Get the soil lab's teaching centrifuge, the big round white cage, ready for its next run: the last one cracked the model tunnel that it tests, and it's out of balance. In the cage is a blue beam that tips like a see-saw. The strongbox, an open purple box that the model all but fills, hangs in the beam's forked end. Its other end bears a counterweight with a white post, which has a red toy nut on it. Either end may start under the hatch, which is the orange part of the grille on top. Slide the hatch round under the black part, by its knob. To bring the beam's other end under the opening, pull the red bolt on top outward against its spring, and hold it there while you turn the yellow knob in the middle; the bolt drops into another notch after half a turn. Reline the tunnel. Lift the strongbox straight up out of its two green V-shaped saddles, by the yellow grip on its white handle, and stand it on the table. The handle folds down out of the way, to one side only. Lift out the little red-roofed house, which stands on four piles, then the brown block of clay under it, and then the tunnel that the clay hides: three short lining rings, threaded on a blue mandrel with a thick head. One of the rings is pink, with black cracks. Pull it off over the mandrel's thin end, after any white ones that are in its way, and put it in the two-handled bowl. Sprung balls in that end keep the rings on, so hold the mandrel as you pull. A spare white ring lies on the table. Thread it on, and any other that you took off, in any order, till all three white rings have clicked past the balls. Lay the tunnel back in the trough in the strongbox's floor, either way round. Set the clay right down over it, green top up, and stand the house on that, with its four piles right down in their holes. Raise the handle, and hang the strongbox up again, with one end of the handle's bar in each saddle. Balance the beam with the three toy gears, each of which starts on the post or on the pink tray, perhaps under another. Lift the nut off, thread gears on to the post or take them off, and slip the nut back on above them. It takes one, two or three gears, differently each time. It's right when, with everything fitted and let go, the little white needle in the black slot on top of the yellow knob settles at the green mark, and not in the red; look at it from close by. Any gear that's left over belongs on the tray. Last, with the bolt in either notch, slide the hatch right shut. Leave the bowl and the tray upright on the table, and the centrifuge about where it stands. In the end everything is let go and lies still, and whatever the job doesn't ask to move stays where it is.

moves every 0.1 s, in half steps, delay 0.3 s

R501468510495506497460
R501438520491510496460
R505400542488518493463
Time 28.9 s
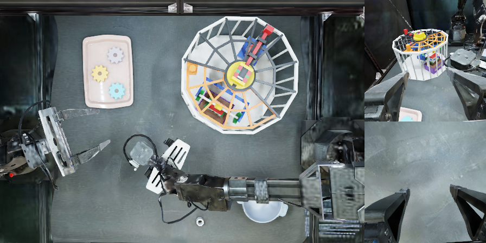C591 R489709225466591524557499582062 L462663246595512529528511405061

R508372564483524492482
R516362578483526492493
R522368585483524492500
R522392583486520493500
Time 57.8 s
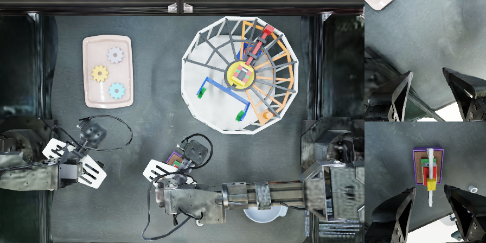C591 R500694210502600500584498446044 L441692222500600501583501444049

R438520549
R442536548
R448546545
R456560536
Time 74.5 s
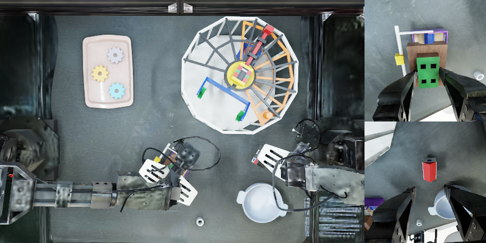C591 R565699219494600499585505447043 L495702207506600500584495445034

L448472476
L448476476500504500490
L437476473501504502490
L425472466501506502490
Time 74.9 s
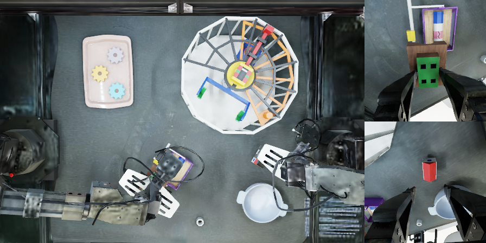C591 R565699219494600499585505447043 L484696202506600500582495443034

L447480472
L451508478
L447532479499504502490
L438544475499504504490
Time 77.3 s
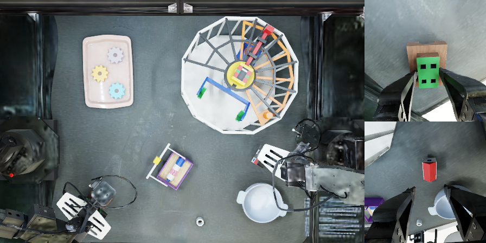C591 R565699219494600499585505447043 L439713184502600501577500437034

L491516498
L491512498
L490510501
L490508501
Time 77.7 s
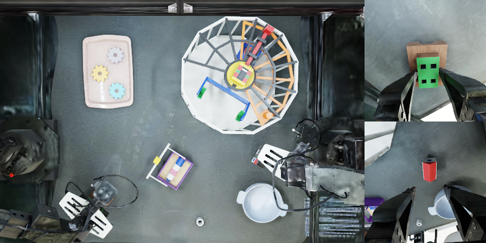C591 R565699219494600499585505447043 L440715183502600501577500437034

L490508501
L490508501
L492508500
L496506501
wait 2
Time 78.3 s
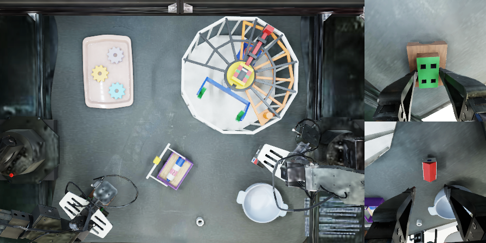C591 R565699219494600499585505447043 L439716183501600502577501437034

hold
hold
L500500500499500498515
L500500500499500498515
L500498500500502500511
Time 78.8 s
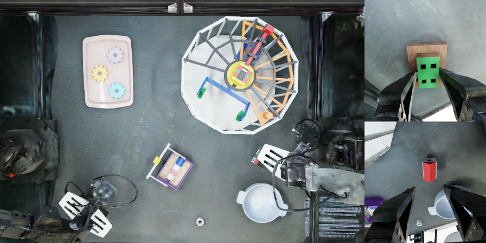C591 R565699219494600499585505447043 L439717183500600502577502437034

hold
hold
hold
L504498499
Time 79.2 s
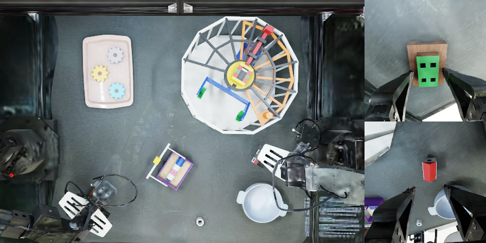C591 R565699219494600499585505447043 L439717184500600502578501437047

hold
hold
L512472497496500493500
L522446496493498487500
L546452511494498491500
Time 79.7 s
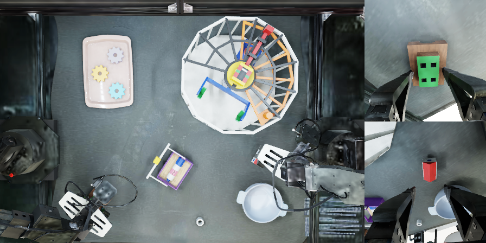C591 R565699219494600499585505447043 L438717184500600502577502436047

L565472528497496497500
L577484540500492500500
L575484540502492501500
L572478537502494499500
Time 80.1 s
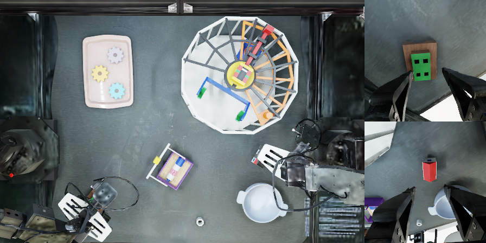C591 R565699219494600499585505447043 L443710184504600499576496436047

L572474537
L552482526
L553480528500494500500
L559476528
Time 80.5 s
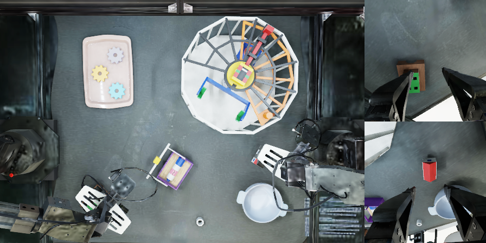C591 R565699219494600499585505447043 L456706190505600500578496438047

L571472535
L553480528
L555484527500494500500
L563486529
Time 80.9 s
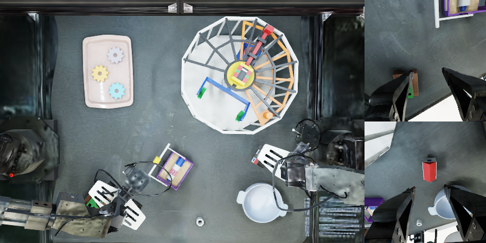C591 R565699219494600499585505447043 L464703194505600500579496439047

L576486536499494498500
L553490530
L555498529
L564506531499496498500
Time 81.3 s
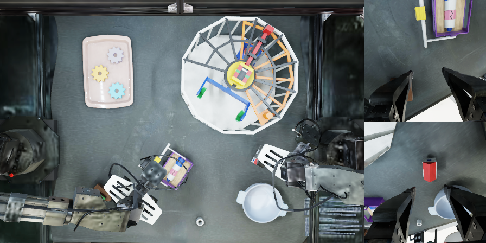C591 R565699219494600499585505447043 L476699199505600500580496440047

L576510538
L555506529
L550508526499494498500
L552508524
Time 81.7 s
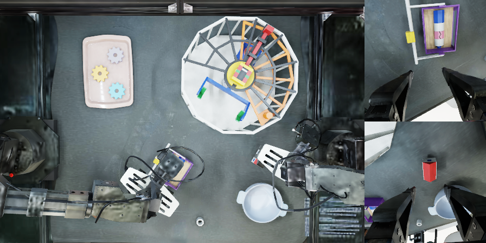C591 R565699219494600499585505447043 L485699203505600500581496441047

L552510526
L544508526
L537506521
L532504519499496498500
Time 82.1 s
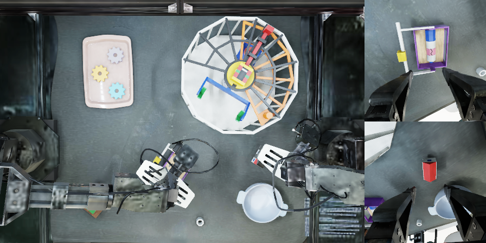C591 R565699219494600499585505447043 L495702208505600500582496443047

L522500513
L513502509
L508506508
L509510510
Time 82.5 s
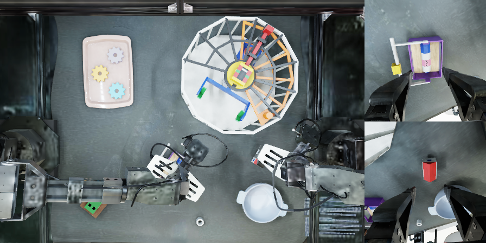C591 R565699219494600499585505447043 L501704211505600500583496444047

L509512510
L507514511
L507510511
L504504509
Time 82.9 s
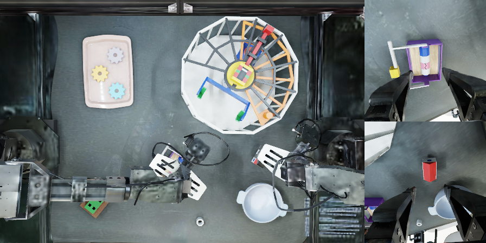C591 R565699219494600499585505447043 L502706211505600500583496444047

L502502506
L502498506
L502498506
L500500506
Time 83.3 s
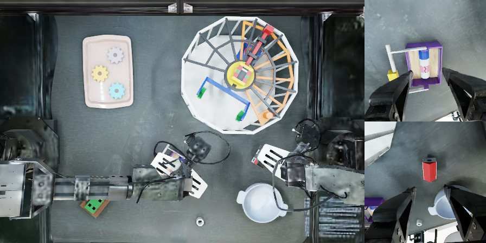C591 R565699219494600499585505447043 L502708212505600500583496444047

L502498506
hold
hold
hold
hold
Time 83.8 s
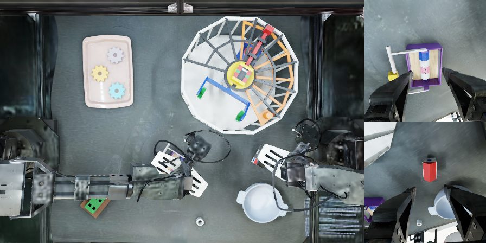C591 R565699219494600499585505447043 L503708212506600500583495445047

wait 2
L502518506501500502483
L504536509501498504483
L503546512502498506490
L502544508
L501536504
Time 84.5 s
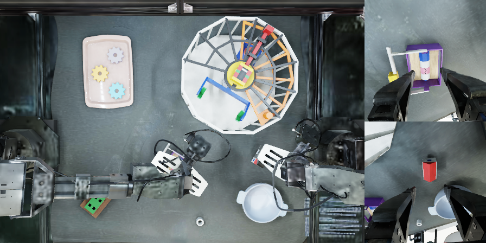C591 R565699219494600499585505447043 L503709213506600500583495445037

L501532502501500504500
L499528502
L499524502
L501520502501500504500
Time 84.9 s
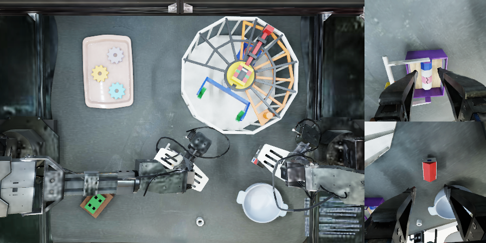C591 R565699219494600499585505447043 L503715214504600501584497445032

L499522502
L500520500
L504514501
L502510501
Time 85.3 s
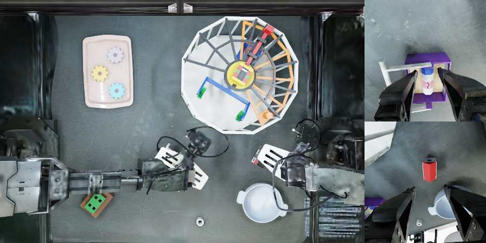C591 R565699219494600499585505447043 L503719214502600501584499445032

L502504501
L502504501
hold
hold
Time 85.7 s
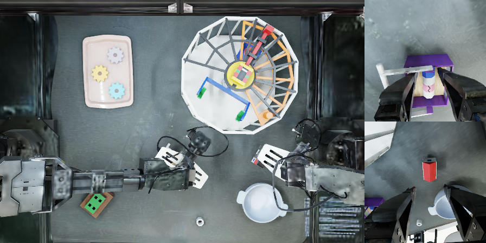C591 R565699219494600499585505447043 L503720214501600501584500445032

hold
hold
hold
hold
hold
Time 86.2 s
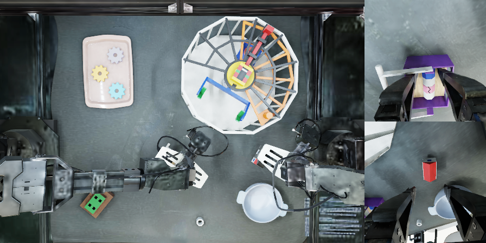C591 R565699219494600499585505447043 L503721214501600501584500445032

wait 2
R500500500501500498494 L500500500500500500469
R500500500500500500494 L500500500500500500469
L500500500500500500480
L500500500500500500480
L500500500500500500480
hold
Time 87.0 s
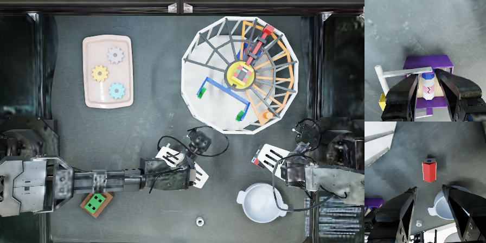C591 R565699219494600499585504447038 L503721214501600501584500445021

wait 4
L502476499499500498490
L502454499500500494490
L506430498499504490490
L507410496498506486490
L505430488499520490490
L505454480500534492490
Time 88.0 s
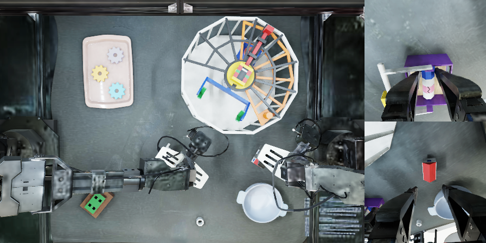C591 R565699219494600499585504447038 L503718214501600501584499445021

L503478472501544498490
L502488467500544500490
L502490467500544500490
L500496467500546500490
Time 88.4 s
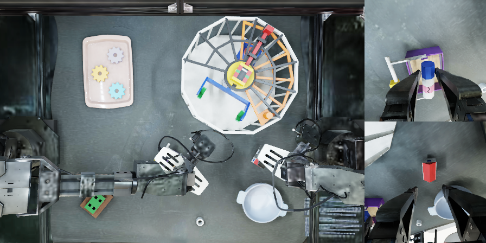C591 R565699219494600499585504447038 L504710213505600501575496434021

L500496469502546499490
L500494467502544499490
L500494467502544499490
L500494469502544499490
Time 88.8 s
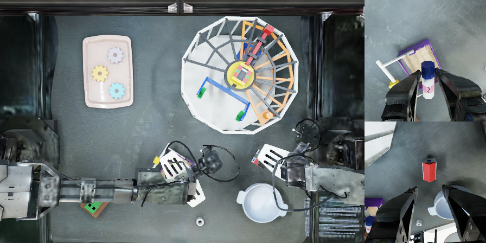C591 R565699219494600499585504447038 L504709210505600499557497418021

L503494470500544500490
L501494471500544500490
L500494469500544500490
L500494467502544499490
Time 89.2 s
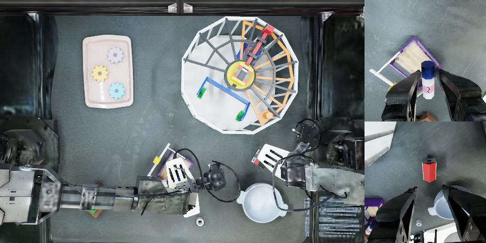C591 R565699219494600499585504447038 L504708205504600499529498404021

L502492467502546499490
L502492467500546500490
L500492469500544500490
L500494469500544500490
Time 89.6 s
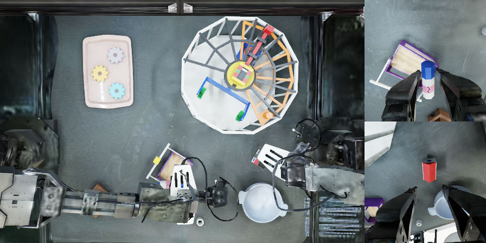C591 R565699219494600499585504447038 L504707201504600498502498400021

L500492467500544500490
L501492465500544500490
L501492465502544499490
L502492467502544499490
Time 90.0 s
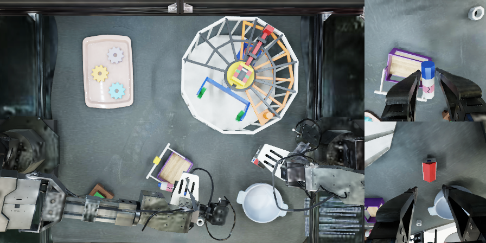C591 R565699219494600499585504447038 L504706197502600498474499403021

L500494467500546500490
L500492467500546500490
R475502490497492497500 L500492469500544500490
R452504482495484495500 L500492467500544500490
